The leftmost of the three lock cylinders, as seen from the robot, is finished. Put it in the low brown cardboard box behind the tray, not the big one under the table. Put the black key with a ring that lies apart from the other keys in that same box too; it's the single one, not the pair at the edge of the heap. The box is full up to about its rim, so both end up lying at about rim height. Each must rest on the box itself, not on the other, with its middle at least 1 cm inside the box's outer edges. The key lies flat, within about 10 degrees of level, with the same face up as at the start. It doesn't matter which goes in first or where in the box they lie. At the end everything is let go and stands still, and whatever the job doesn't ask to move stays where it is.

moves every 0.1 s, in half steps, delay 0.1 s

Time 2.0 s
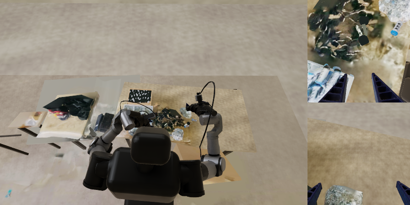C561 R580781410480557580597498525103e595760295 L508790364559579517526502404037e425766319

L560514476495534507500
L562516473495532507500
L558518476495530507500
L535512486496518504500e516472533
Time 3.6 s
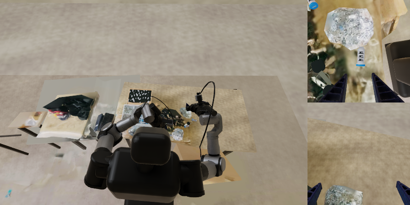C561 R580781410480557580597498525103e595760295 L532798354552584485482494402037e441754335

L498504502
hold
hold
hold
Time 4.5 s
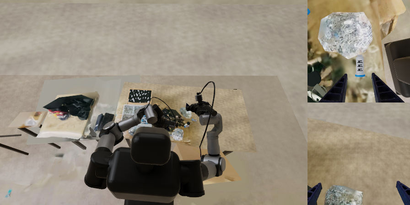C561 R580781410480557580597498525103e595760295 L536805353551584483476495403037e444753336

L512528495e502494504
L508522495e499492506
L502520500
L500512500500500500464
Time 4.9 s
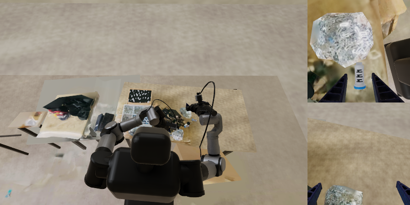C561 R580781410480557580597498525103e595760295 L538809352551584482475494403037e446753336

L502504498500500500463
L502500498500500500478
L502500498500500500486
L502500498500500500486
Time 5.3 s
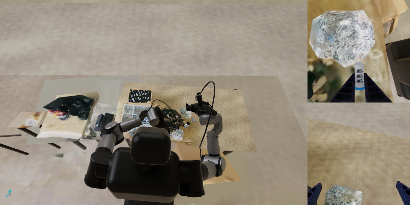C561 R580781410480557580597498525103e595761295 L538810352551584482476494403015e446753335

L502500498500500500486
R498510482492512501460 L500482498
R494518464486522501460 L500462498
R485524453482524502460 L499438506500496500490
R487526451480528502473 L497428508500490500490e486466524
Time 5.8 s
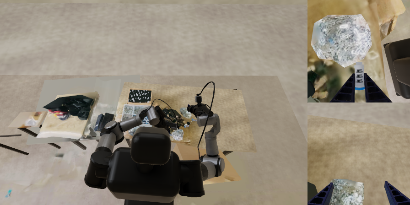C561 R580784405489563577599500514066e593762295 L538805351551584482476494403015e445751337

R489516471488518501486 L499452508502492500490e488472519
R487514471488516501495 L484464520502488500490
R492520459484526502500 L469460531500478502490
R487512471490516503500 L477466527502484500490
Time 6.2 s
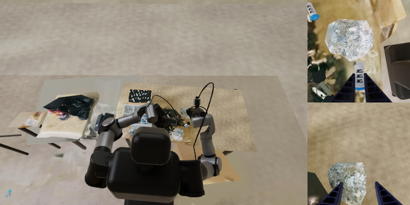C561 R579788397501571570600502496045e590764295 L535795354552585487486493401015e442747340

R487512473488516503500 L475482531502486500490
R492520459482526502500 L459490545500478500490
R487514471488516501500 L466494538500482500490
R489514473490516501500e505494510 L467494534500484500490
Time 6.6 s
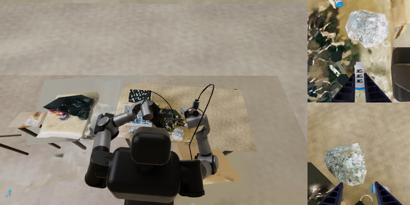C561 R577792390510578561598503481045e587765298 L529791362553585495499494400015e436745340

R494518462484524502500e505490513 L460492542500478502490
R495512470488516499500 L466494538500482502490
R493510477490514501500 L473496527500486500490
R491514473490516501500 L471498529500486500490
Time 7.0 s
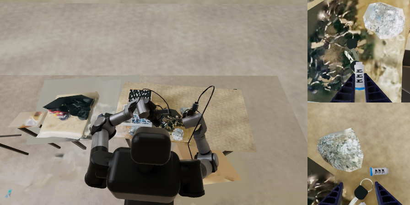C561 R576795384517584552594501467045e587764300 L523790369552585501512494401015e432744340

R491512477490516501500e511486511 L473496531500486500490
R494510481492512501500e527476511 L478496524500488500490
R503504490496506498500 L486498516500492500490
R499506488494506501500 L489498511500494500490
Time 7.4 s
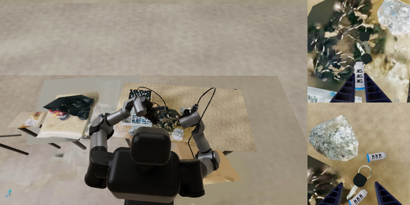C561 R575797379521587545591500458045e589762302 L518789374552585505520494402015e429744340

R497506486494508501500 L489498511500494500490
R501506488494506499500 L487498513
R499506488496506500500 L489498511500496500490
R499504490496506500500 L489500511500494500490
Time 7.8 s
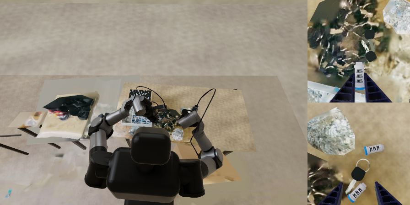C561 R574799377523589541588499453045e592759303 L516789376552585507523494403015e428744340

R497504490496506498500e521474512 L491500509
R501504492496506498500e519474512 L491498509500496500490
R501504494 L493498507
L496500504
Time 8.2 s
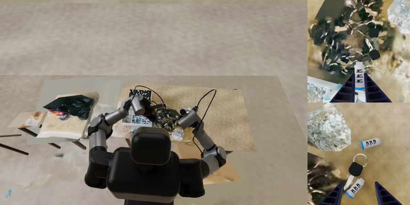C561 R574800374524590537586498449045e596755305 L514789377551585509526494404015e427743340

Re506490503
Re506490503
hold
hold
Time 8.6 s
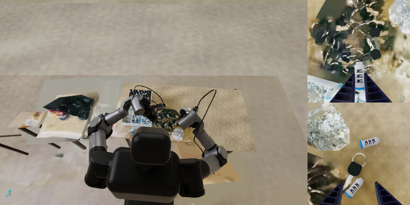C561 R574800374525590537586497449045e597754305 L514789378551585509527494404015e427743340

hold
R501516512 L486500516500490502490
R502534522 L471500529500482502490
R504546520 L460500538500476502490
R504546516e509486507 L458500541500474502490
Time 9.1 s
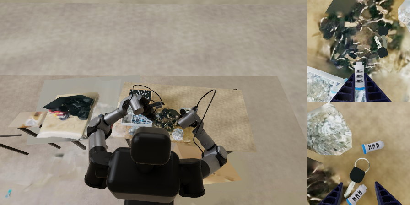C561 R574804377524589538586498449045e596754305 L510789382550586513535494407015e425743339

R505536508e515480506 L460500542502476502490
R508522503 L458500543500476500490
R502514502 L456500543500474500490
R502510500 L457500545500474502490
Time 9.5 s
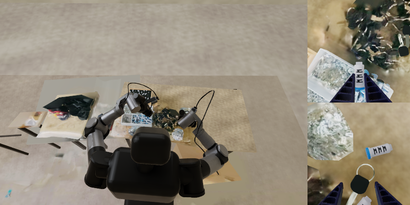C561 R575810379524590537586498449045e598752306 L502789390546586522552495414015e422742339

R500506498498502500460e509486505 L460500542500474502490
R500504498498500500460e511482507 L458498543500474502490
R504498502500500498469 L458498543500474502490
R502502500500500500475 L457498545500474502490
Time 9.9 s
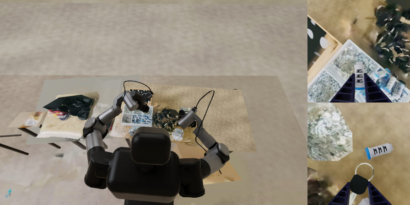C561 R575811379525590536586497449026e599750307 L493789400539587531569495428015e420741338

R500502500500500500475 L457498545500476502490
R502502500500500500475e509484505 L457496545500474502490
Re511480507 L459496545502474500490e504502502
L458496543502474502490e506502501
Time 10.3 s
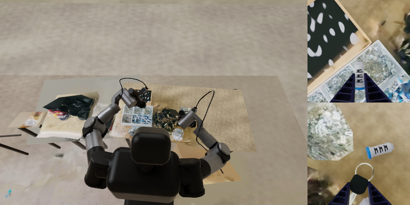C561 R575811379524590537586498449026e600748307 L484788410532587538581497441015e420740339

R500490500 L460502538498474500490
R500480502 L460500540498476500490
R499460508 L460502544500474502490
R497448510e511464523 L462506542502474502490
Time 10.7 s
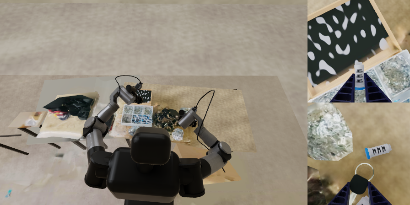C561 R575808379524590536586497449026e601746308 L476789417524587542590497456015e421740340

R490436515502494500490e513452527 L468516536500476500490
R486432516502488498490 L469524531500478500490
R485452514502490500490 L482518522500486502490
R479466514504492500490 L489518513
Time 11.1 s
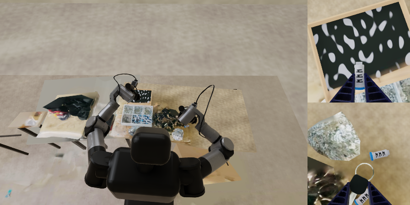C561 R572797381523590538588498453026e602739313 L469793424516587546596497471015e423739340

R473474513502492500490e497470525 L495518511
R467476514500490500490e497464526 L491520509
R481478512502494498490 L493518507
R487488507 L496512502
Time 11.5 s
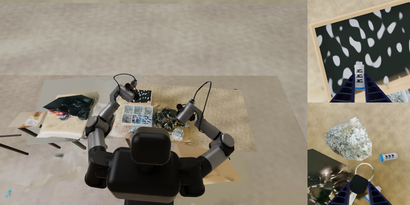C561 R567791384521589540591498458026e601733317 L467796426515587546596498472015e424740341

R487494505500496500490 L498510500
R485494506e499474512 L500510502
R485494506500496500490e501468514 L500508502
R493494507 L500506500
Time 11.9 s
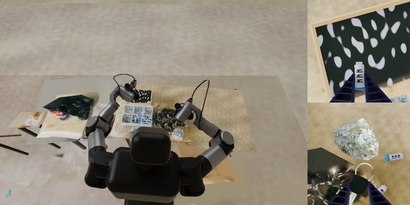C561 R564790385519589541592498460026e601731319 L467798427515587546596498472015e424740340

R492496503 L500506500
R490496503500498500490 L498508500
R488496503e499480508 L500508500
R490498503500496500490e501476508 L500506500
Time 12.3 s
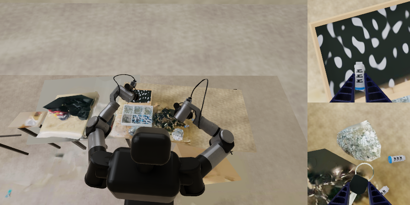C561 R562789386519589541592498461026e600729321 L466799427515587546596498472015e424741340

R498498504
R500500500
hold
hold
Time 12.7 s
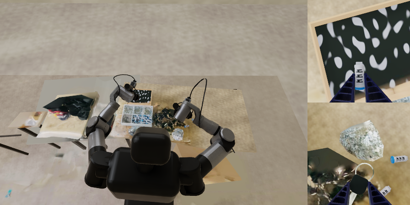C561 R562788386519589542593498463026e600726322 L466799427515587546596498472015e424741340

R483500510500494500490 L502502500500500500519
R464500520502488500490 L500500500500500500519
R445500528502484502490 L500500500500500500516
R443500530502482502490
R441500532502480500490 L498480496
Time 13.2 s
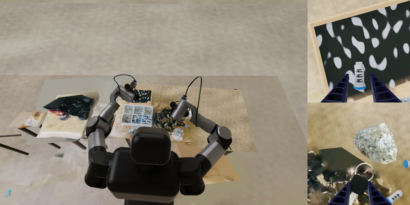C561 R554788390514589544596499471026e596727325 L466799427515587546596498472032e424741340

R441500532502480500490e465494528 L495460494
R439500533502480502490e465494528 L481444492
R441500532502480500490 L473438489
R441502530502482500490 L454450487
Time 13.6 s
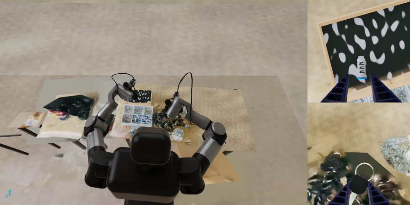C561 R542788397507588547599500486026e589727330 L464792425515588546596498472033e421739340

R441500532502482502490 L446464484
R441500532502480502490 L436476483
R441500532502480502490 L438480483
R441500530500482500490 L436482483
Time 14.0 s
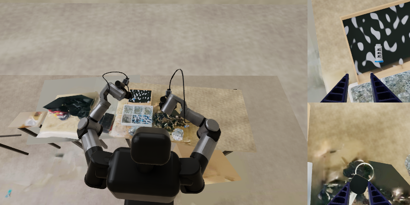C561 R530788403499587549600501500026e581727335 L453785422515587546596498472033e412736337

R441500530500482500490 L436482483
R439500531502480502490 L434482483
R441500530502482502490 L434482481
R441500530502482502490 L442484484e471502477
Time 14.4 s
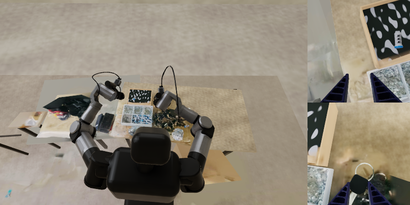C561 R517788410492587549599501514026e573727339 L440782418516587546596498472033e403735332

R441500532502482502490 L450486487e478502480
R443502532502482500490 L473492493
R441502530502480500490 L490496497
R441504530500482500490
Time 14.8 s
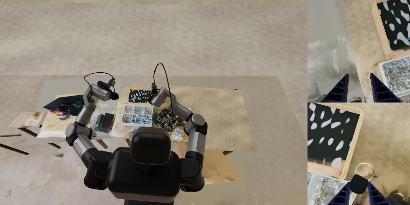C561 R505788416484586549596501528026e562726341 L432780416515587546596498472033e399735329

R443506530500482502490
R449516528502484502490e438504501
R460522524502486502490
R467520516500490500490
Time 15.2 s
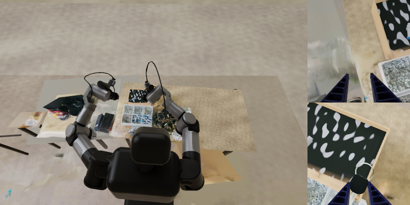C561 R494790422477585548591502541026e550726342 L432780416515587546596498472033e399735329

R479520512
R483520508
R488520505
R490516503
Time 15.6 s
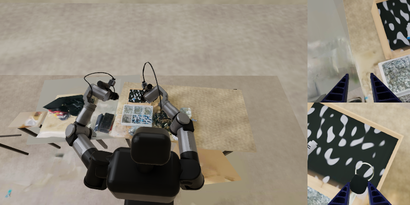C561 R490794425476585547590501544026e542726341 L432779416515587546596498472033e399735329

R490514503
R494508501
R494506501
R494508501
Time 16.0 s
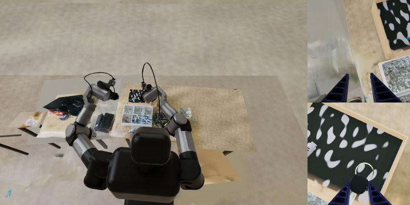C561 R489797425476585547590501544026e538726341 L432779416515587546596498472033e399735329

R494512499
R494512501
R496510500
R496502498
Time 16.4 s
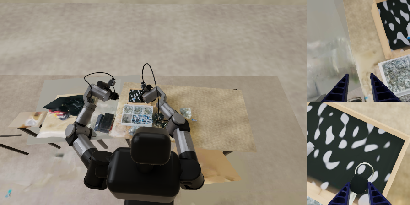C561 R488799426476585547590501544026e536726340 L432779416515587546596498472033e399735329

R496500498
hold
hold
R496500498
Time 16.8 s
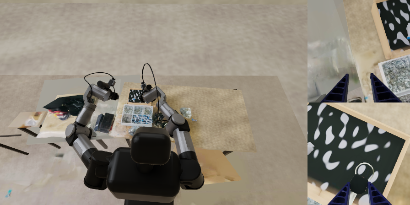C561 R488799426476585547590501543026e536726340 L432779416515587546596498472033e399735329

R496500498
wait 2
R498500498500498500517
R498500498500498500517
R500498500500500500514
hold
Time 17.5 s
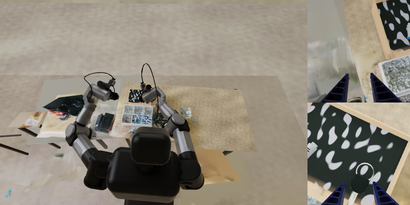C561 R487798425475585547590501544040e536726340 L432779416515587546596498472033e399735329

R506482497
R506466495
R512438485
R517416472
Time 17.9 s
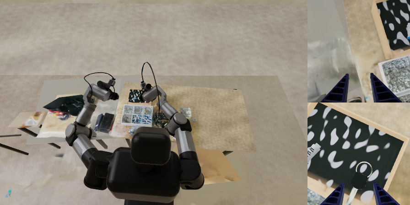C561 R488793424476585547590502544041e540725341 L432779416515587546596498472033e399735329

R517418472
R511434473
R506464485
R502488498e512488503
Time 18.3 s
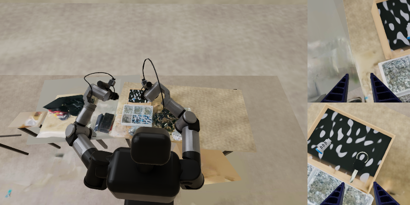C561 R491779419476585547590501544041e551721343 L432779416515587546596498472033e399735329

Re506492501
R506500503
R506500501
R504500502
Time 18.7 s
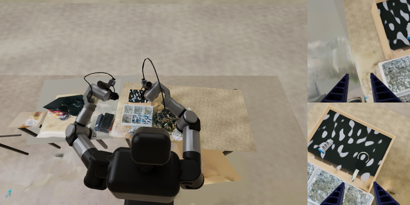C561 R490778419475585547590502544041e552720343 L432779416515587546596498472033e399735329

hold
hold
hold
hold
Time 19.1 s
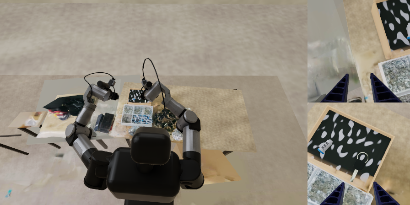C561 R491778419476585547590501544041e552720343 L432779416515587546596498472033e399735329

hold
hold
hold
hold
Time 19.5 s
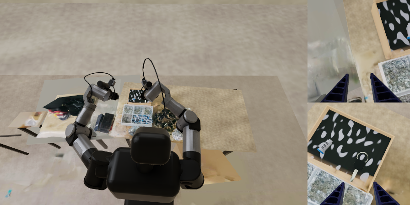C561 R491778419476585547590501544041e552720343 L432779416515587546596498472033e399735329

hold
hold
hold
hold
